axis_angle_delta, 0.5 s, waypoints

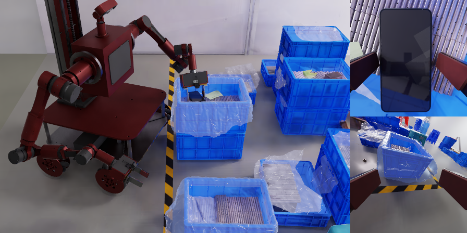R 393 -426 259, 93 0 -37, 12 -95 29, 92. L 447 233 349, 24 -29 -93, -78 -63 0, 92. Camera 959 -1534 1463, -28 78 -56, 94 34 0

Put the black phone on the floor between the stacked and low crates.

left position: 0.0 0.0 0.0; rotation: -0.29 -0.29 -0.91 0.7; gripper: 3.8
